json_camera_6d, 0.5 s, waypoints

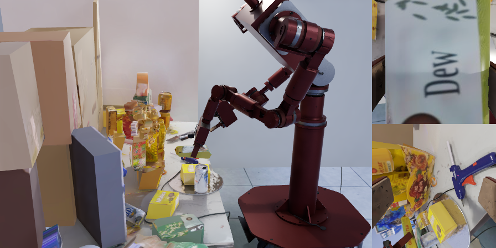R 113 -1 2224, -80 58 -11, 47 74 48, 74. L 37 117 1892, -33 88 34, 7 -34 94, 66. Camera 934, 0 -94 -34
{"right": {"position": [0.113, -0.001, 2.224], "rotation": [-0.360, -0.331, 0.872, 0.473, 0.741, 0.476], "gripper": 0.074}, "left": {"position": [0.037, 0.117, 1.892], "rotation": [-0.943, -0.330, -0.050, 0.068, -0.336, 0.939], "gripper": 0.066}}

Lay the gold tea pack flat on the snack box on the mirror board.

{"right": {"position": [0.113, 0.000, 2.221], "rotation": [-0.361, -0.332, 0.871, 0.473, 0.740, 0.478], "gripper": 0.074}, "left": {"position": [0.043, 0.172, 1.965], "rotation": [-0.942, -0.320, -0.097, 0.015, -0.331, 0.943], "gripper": 0.062}}
